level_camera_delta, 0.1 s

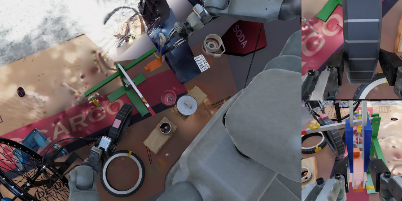R 57 958 490, -73 47 -49, -56 0 83, 26. L -187 1125 108, 22 78 59, 92 3 -39, 44. Camera 1365, 0 97 25, 100 0 0

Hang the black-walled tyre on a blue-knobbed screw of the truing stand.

R500500500500500500487 L491490458497492505476
